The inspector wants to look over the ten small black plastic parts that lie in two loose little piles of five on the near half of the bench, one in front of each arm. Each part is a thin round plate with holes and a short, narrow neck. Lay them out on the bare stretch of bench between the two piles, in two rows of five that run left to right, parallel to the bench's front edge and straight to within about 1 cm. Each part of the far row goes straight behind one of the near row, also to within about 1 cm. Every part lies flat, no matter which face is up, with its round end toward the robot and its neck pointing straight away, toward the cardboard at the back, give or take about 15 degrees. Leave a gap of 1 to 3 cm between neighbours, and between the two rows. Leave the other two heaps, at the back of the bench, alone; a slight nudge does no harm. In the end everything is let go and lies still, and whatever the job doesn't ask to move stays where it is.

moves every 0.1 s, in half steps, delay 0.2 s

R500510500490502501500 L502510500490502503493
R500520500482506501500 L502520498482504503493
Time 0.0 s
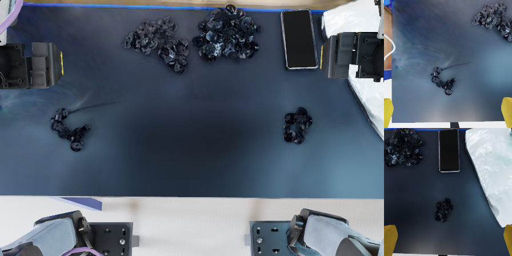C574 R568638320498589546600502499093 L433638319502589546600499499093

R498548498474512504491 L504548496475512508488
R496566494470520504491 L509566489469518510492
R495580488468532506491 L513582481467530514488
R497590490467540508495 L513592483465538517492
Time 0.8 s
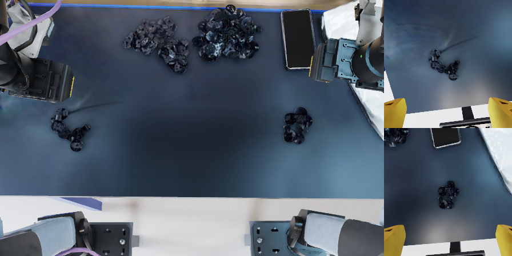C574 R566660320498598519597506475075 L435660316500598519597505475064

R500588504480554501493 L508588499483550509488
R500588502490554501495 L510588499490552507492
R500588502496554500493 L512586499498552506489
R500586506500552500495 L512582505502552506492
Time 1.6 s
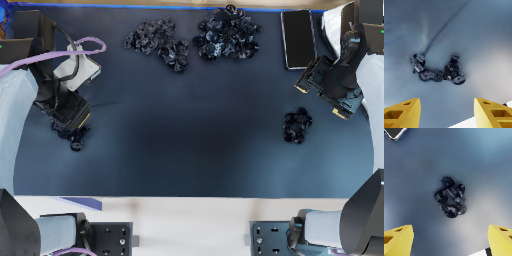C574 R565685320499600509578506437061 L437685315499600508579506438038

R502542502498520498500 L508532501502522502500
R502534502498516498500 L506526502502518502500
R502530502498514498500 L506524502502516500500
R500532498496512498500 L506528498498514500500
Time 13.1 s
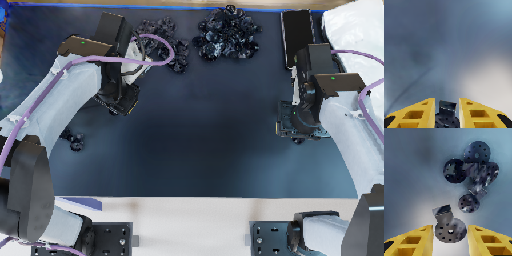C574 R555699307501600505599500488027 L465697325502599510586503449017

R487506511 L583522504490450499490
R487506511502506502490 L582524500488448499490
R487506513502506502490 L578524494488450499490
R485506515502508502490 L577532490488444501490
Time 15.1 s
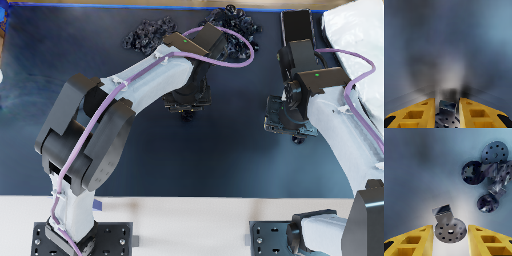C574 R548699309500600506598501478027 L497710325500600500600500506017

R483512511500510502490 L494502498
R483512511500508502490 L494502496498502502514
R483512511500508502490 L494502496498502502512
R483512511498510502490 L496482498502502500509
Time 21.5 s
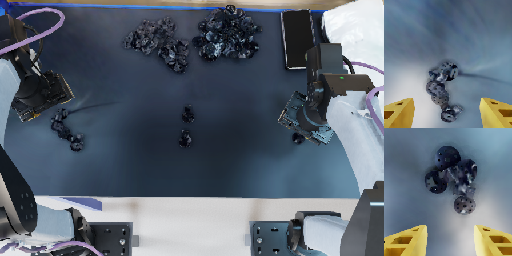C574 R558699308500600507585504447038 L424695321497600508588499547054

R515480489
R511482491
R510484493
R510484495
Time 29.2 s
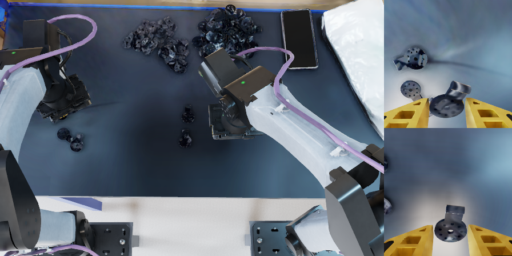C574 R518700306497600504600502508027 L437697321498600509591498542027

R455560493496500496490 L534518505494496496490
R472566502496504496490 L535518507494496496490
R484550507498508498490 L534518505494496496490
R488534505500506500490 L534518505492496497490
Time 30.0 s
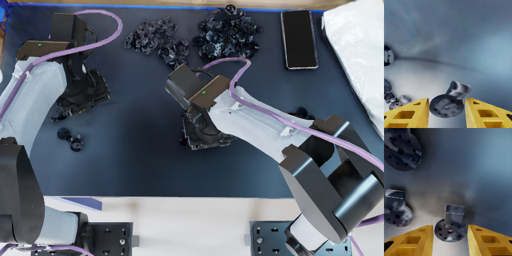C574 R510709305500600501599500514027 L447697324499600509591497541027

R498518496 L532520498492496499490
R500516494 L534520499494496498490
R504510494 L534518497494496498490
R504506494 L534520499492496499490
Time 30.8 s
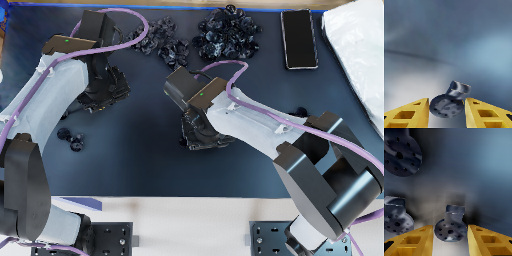C574 R509711305500600501599500512027 L457697325500600509591496540027

R502478500502500502509 L534520493492496499490
R500456500504500504500 L534520493492496499490
R519448513506516506500 L534520493492496499490
R538442527506532506500 L533522492492494499490
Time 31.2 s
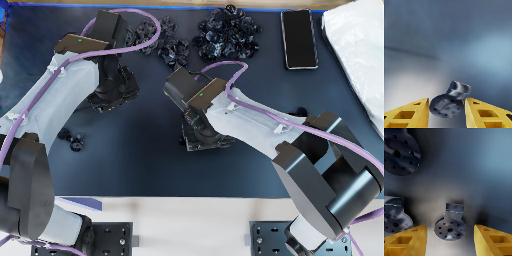C574 R509711304500600500599500512038 L462697325501600509592496540027

R557448540506544506513 L553522488492494499490
R575460545504552504513 L571522485492496499490
R579466542504552504507 L587528482490496499490
R581468536504552504500 L587534478488494501490
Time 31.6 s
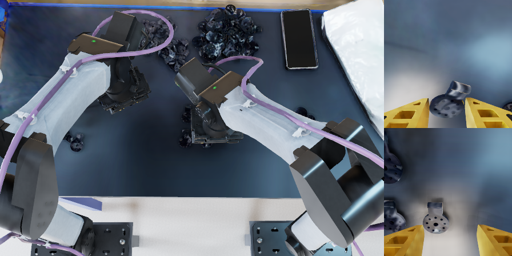C574 R517706310498600503600502491050 L472697324502600509592495539027

R584470530502552504500 L574548476486490503490
R588474522502552502500 L564560475486490503490
R589476515500552502500 L537570483486490505490
R589478509500552502500 L520576493486490505490
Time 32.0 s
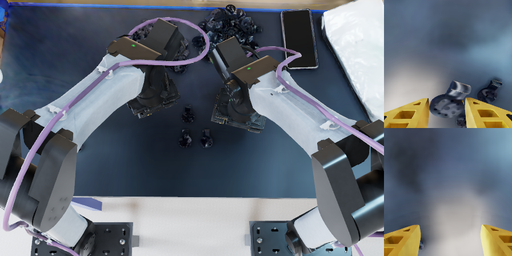C574 R530704316498600505593504464050 L484702320500600504592498538027

R589478505500552502500 L510560503492492503490
R588478501502552502500 L508544505496494500490
R588478495502552502500 L506528506
R590478493502552502500 L506524504
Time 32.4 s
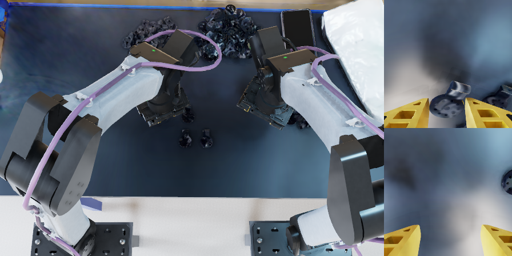C574 R541703319499600505582504443050 L485707319498600500592502540027

R577464490504552502500 L506524504
R565450487506552502500 L504524502
R539454487504568504500 L504524500
R521464490504588506500 L502518498
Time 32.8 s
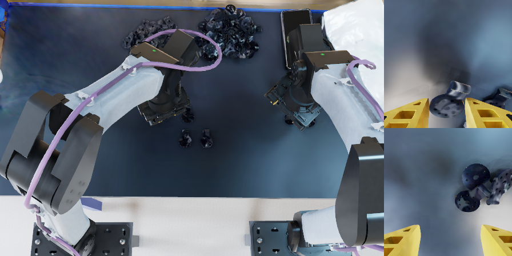C574 R554701319500600507564505423050 L485708320498600501591501541027

R512476493503604508500 L500512496
R508478497503614510500 L498506494
R508478499503586508500 L495506492
R508478497502556504500 L497504492
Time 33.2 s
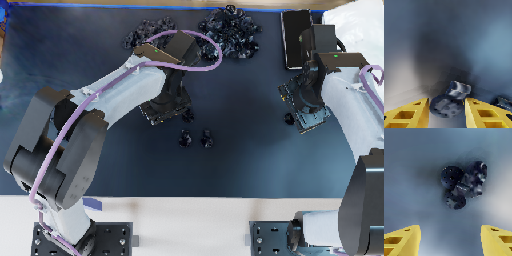C574 R555699318500600507526507404050 L486709321499600501591501542027

R510478499504530502500 L498502494498500500514
R510478499504518502500 L500500498498500500512
R510478499504510500500 L500478498502500498509
R508478499504508500500 L500458498506500496500
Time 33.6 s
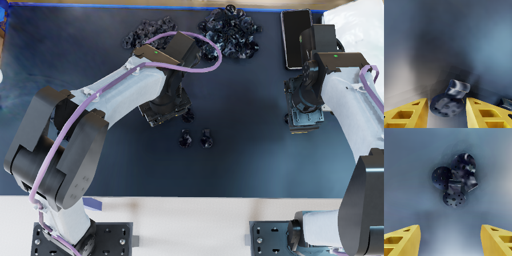C574 R555699318500600507505507400050 L485710320498600500591501542039

R506480500 L486452505506498496500
R504484502 L471444510508498495500
R504490502 L445446518506496498517
R502496502 L423452522506494498517
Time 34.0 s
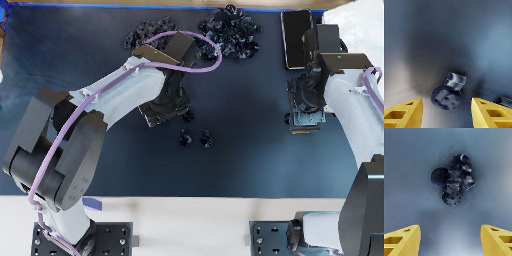C574 R555697318500600508501508400050 L485708321499600502590500543039

L411460519504494500510
L411464513502494500500
L412466509502496500500
L412466505502496500500
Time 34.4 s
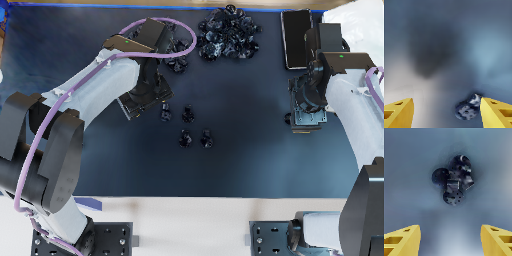C574 R555697318500600508501508400050 L472705326500600504586498551055

L410468499502496502500
L411468495502496502500
L411468491502496502500
L411468489502494502500
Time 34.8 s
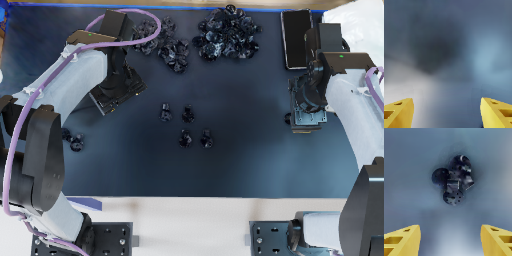C574 R555697318500600508501508400050 L458704328499600504581498558055

L410468483502494502500
L412468480504494502500
L414470474502496502500
L420470472502498502500
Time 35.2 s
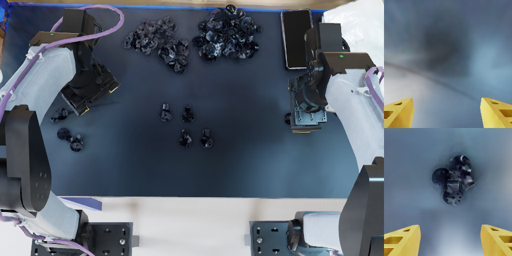C574 R555697318500600508501508400050 L444703328498600504576498565055

L444472476
L454474475502506502500
L460474475502508502500
L458474475502506502500
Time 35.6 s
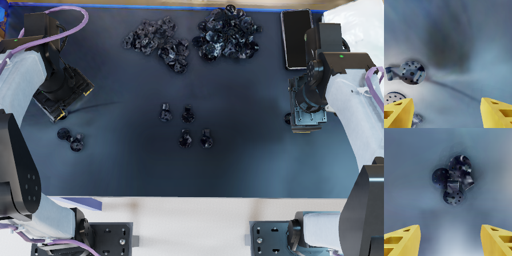C574 R555697318500600508501508400051 L433703326498600504573499569055

L462474477502506502500
L477474482502508502500
L485468483504508502500
L489464483504506502500
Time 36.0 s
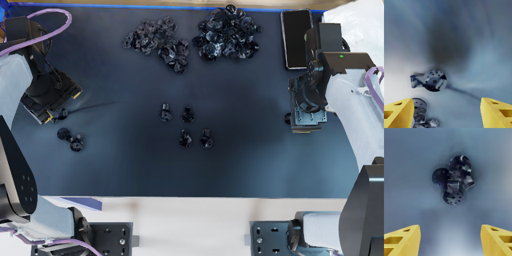C574 R555697318500600508501508400051 L427702324497600504572499570055

L489460483504506502500
L489460483504504502500
L489462483504504502500
L487460485504504502500
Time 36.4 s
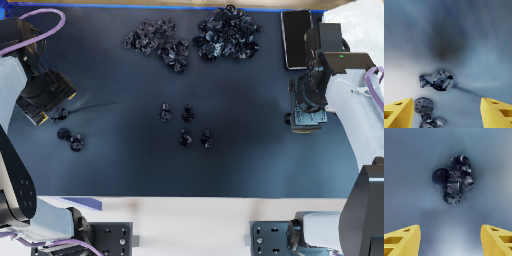C574 R556697318500600508501508400051 L425700323497600506572498569055

L489462487504506502500
L493466490504506502500
L498470494504506502500
L498470494504506502500
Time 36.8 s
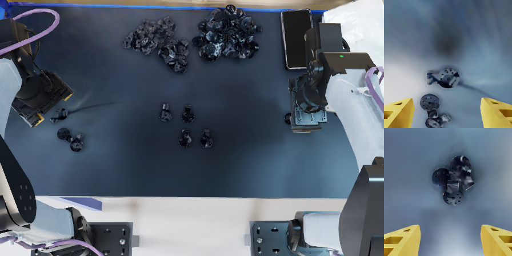C574 R556697318500600508501508400051 L424699322497600506572498569055

L498470494504506502500
L498470494504504502500
L498474498504504502500
L496482500
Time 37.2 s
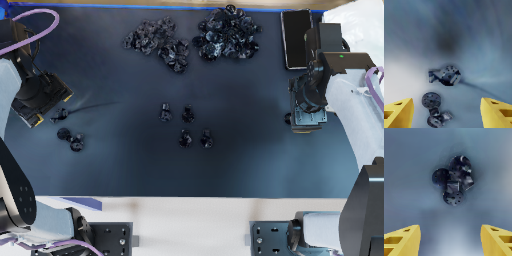C574 R556697318500600508501508400051 L424697321497600506573498568055

L496490504
L496494504
L498496504
hold
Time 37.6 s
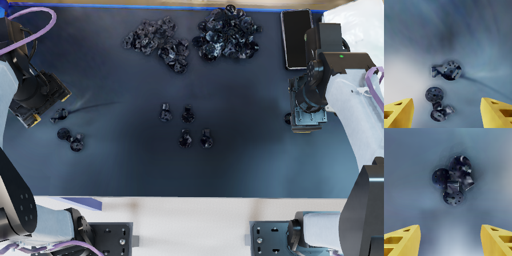C574 R556697318500600508501508400051 L424695321496600507574498567055

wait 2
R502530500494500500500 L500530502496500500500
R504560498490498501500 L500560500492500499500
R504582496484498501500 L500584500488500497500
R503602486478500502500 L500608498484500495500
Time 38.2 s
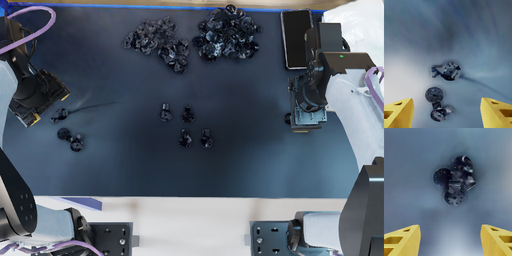C574 R556697319500600510501510400051 L424696321497600507574498567055

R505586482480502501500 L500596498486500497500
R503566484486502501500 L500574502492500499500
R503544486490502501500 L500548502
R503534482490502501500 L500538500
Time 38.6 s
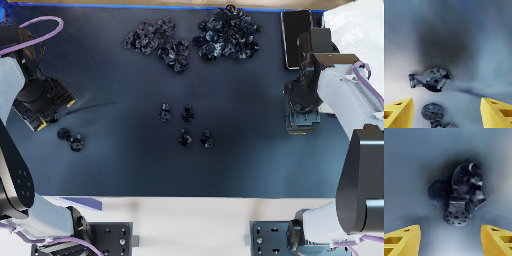C574 R556708320500600503502503400051 L424706321498600500574501567055

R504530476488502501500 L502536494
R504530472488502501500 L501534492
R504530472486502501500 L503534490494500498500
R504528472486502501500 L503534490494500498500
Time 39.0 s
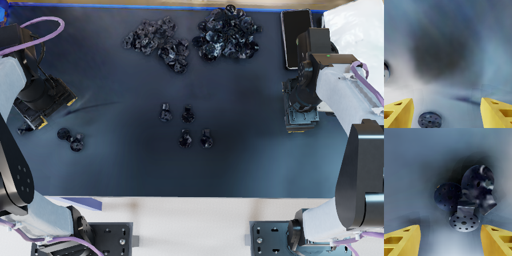C574 R556708321500600505502505400051 L423707322498600501574501567055

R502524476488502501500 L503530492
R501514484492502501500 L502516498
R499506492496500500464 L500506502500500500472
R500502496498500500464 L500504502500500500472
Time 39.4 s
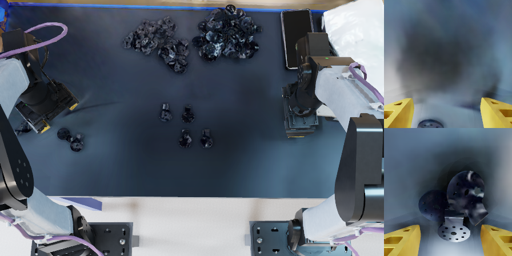C574 R556712318500600500502500400051 L424711320499600498574502567055

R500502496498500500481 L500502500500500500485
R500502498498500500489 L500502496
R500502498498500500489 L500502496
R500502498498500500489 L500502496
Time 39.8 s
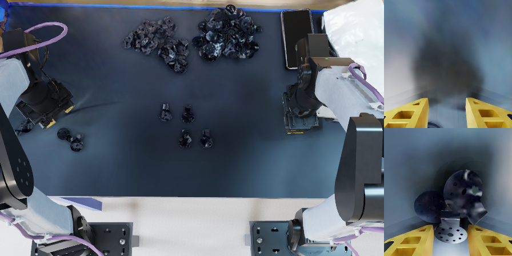C574 R556712318500600500502500400027 L424711321499600500574501567028

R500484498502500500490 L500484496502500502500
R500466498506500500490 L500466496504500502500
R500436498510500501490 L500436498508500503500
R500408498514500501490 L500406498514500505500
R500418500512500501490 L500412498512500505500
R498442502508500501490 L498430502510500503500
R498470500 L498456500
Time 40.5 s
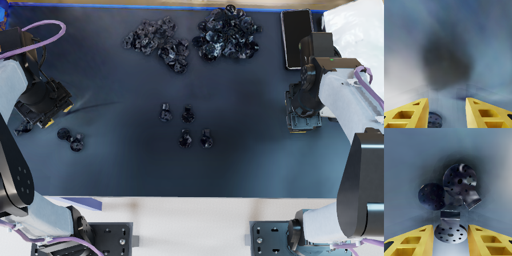C574 R556704318500600505501505400027 L424705321498600504574499567028

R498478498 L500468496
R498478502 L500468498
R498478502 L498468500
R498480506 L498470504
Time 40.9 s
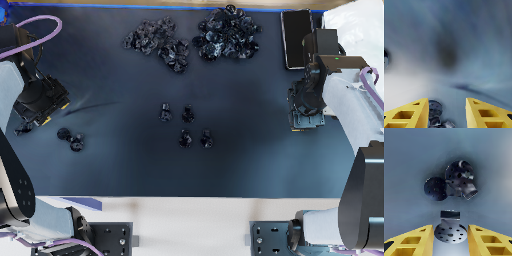C574 R556702317500600504501504400027 L424703320498600504574499567028

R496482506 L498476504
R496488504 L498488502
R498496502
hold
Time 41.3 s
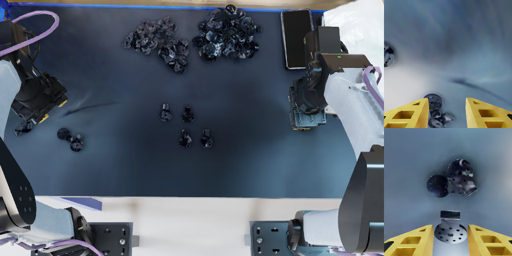C574 R556700318500600506501506400027 L424699321498600506574498567028

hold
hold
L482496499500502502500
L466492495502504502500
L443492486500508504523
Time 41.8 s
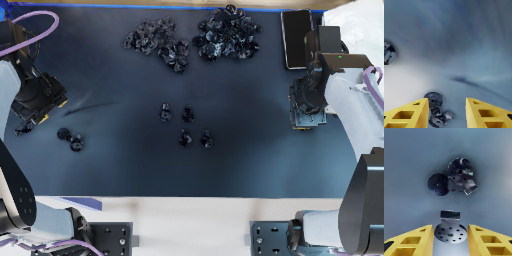C574 R556700317500600506501506400027 L424699321498600506574498567028

L434494481500510504523
L449494484500512504512
L459496485500514502500
L467496486500514502500
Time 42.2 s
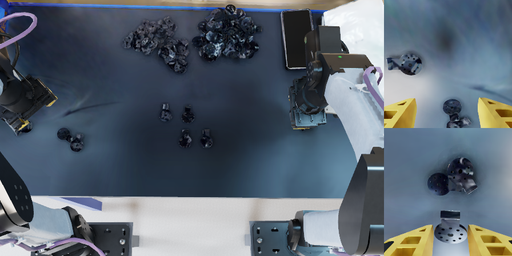C574 R556700317500600506501506400027 L414698318496600506574499567050

L467496486500512502500
L471496488500510502500
L477496492500510502500
L486498495500508502500
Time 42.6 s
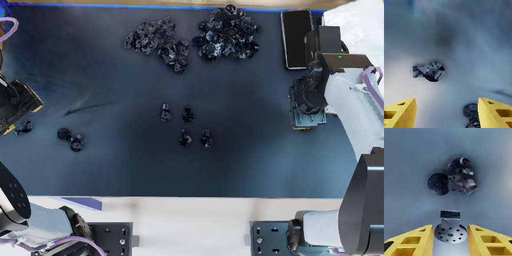C574 R556700317500600506501506400027 L408698315495600506577500563050

L483492493500508502500
L477486490502506502500
L481488491
L490490497
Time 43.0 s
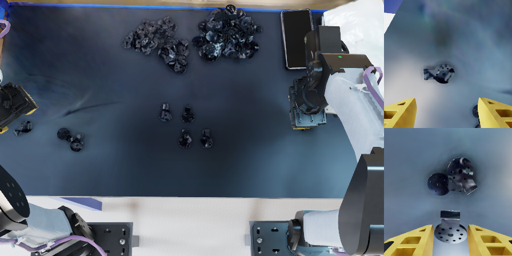C574 R556700317500600506501506400027 L404697314495600506579500562050

L500494500
L502496502
L502496502
L502496502
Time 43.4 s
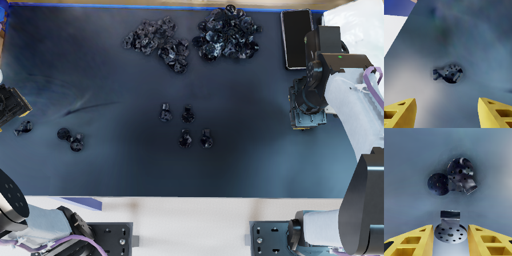C574 R556700317500600506501506400027 L404696313495600506579500561050

L502496502
hold
hold
hold
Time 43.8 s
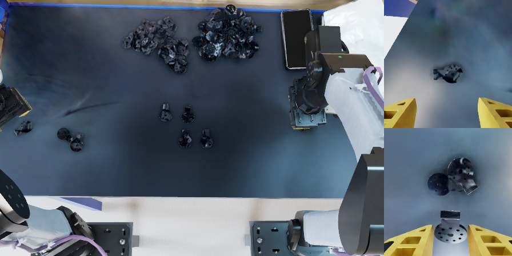C574 R556700317500600506501506400027 L403696313494600507580500561050

hold
L502530500496502498500
L504560500492502495500
L504584500487502493500
L504606496483500491500
L502596498485500493500
L500574500492500495500
L498548504
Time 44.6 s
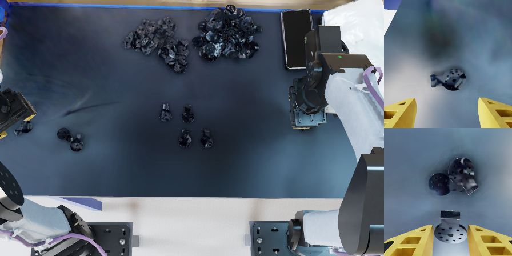C574 R556700318500600506501506400027 L404705313498600500580501560050

L502538500
L504536498
L504536496
L504536494
